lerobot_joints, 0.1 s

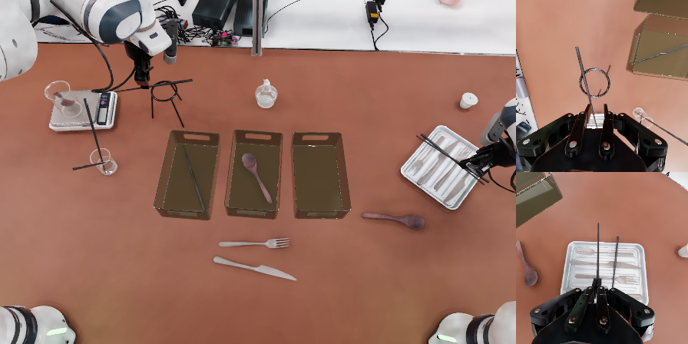R joints -10 8 -3 -145 50 155 -108, 475 -616 83, 23 26 -94, 76 -65 1, 6. L joints -8 38 -17 -80 21 112 56, 673 327 181, 0 16 -99, -100 -7 -1, 31. Camera -5 5 961, 45 -1 -89, 1 -100 2
{"right_j1.pos": -9.9, "right_j2.pos": 8.1, "right_j3.pos": -3.4, "right_j4.pos": -144.8, "right_j5.pos": 49.8, "right_j6.pos": 154.8, "right_j7.pos": -108.2, "right_grip.pos": 6, "left_j1.pos": -7.7, "left_j2.pos": 37.5, "left_j3.pos": -17.5, "left_j4.pos": -80.1, "left_j5.pos": 21.0, "left_j6.pos": 111.5, "left_j7.pos": 55.8, "left_grip.pos": 35}

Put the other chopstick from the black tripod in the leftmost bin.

{"right_j1.pos": -9.7, "right_j2.pos": 6.3, "right_j3.pos": -3.9, "right_j4.pos": -146.1, "right_j5.pos": 47.2, "right_j6.pos": 153.7, "right_j7.pos": -106.1, "right_grip.pos": 1, "left_j1.pos": -8.8, "left_j2.pos": 41.1, "left_j3.pos": -16.4, "left_j4.pos": -73.2, "left_j5.pos": 20.0, "left_j6.pos": 106.7, "left_j7.pos": 53.4, "left_grip.pos": 35}
